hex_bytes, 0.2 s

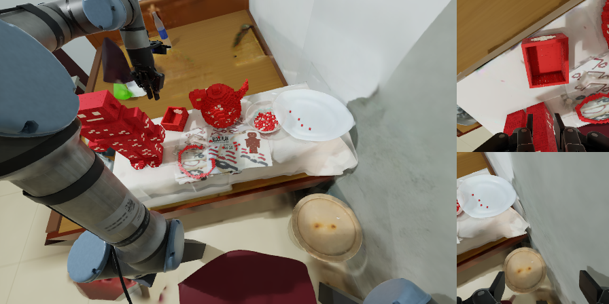R 388 241 39, 14 88 45, 96 -1 -28, 87. L -356 469 516, -11 93 -34, 94 -1 -34, 29. Camera 654, -12 88 47, 99 14 0

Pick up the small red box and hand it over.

8008008008008008000198687E28597F87A17D5AD6
